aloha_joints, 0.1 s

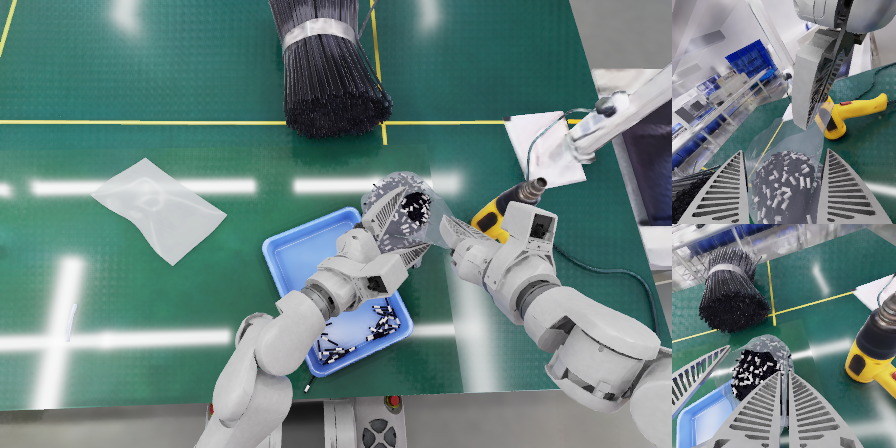R joints 59 -66 -152 -117 135 -3 -31, 632 -271 205, 65 11 -75, -12 -96 -24, 7. L joints 52 -1 31 -92 32 22 -35, 646 -209 192, 62 -70 -34, -75 -42 -50, 103. Camera 423 -32 834, 32 -6 -95, -4 -100 5
[0.913, -0.026, 0.545, -1.606, 0.550, 0.381, -0.618, 0.86, 1.033, -1.159, -2.660, -2.039, 2.362, -0.048, -0.536, 0.06]

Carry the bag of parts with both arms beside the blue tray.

[0.792, -0.078, 0.552, -1.408, 0.518, 0.305, -0.587, 0.76, 1.006, -1.121, -2.633, -1.929, 2.399, -0.086, -0.489, 0.00]
